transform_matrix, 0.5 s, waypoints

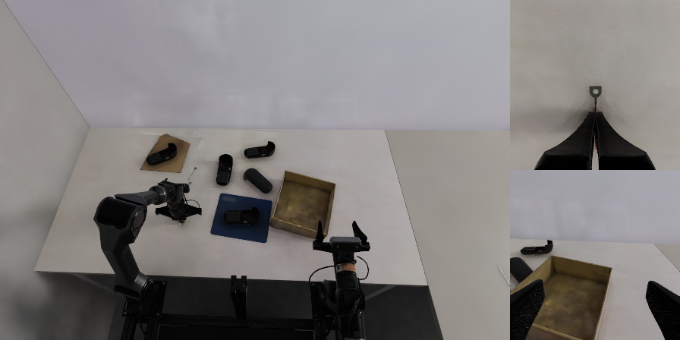R 184 -304 207, 98 -1 -17, -1 -100 4, 100. L 272 228 12, -1 0 -100, 3 -100 0, 1. Camera -166 -36 1053, 54 -1 -84, 2 -100 2
right matrix: 0.175 -0.009 0.985 0.184 0.033 -0.999 -0.015 -0.304 0.984 0.035 -0.174 0.207; gripper: 0.100
left matrix: 1.000 0.026 -0.012 0.272 0.026 -1.000 0.000 0.228 -0.012 -0.001 -1.000 0.012; gripper: 0.001

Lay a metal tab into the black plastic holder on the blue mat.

left matrix: 1.000 0.019 -0.010 0.273 0.019 -1.000 -0.001 0.213 -0.010 0.001 -1.000 0.057; gripper: 0.000
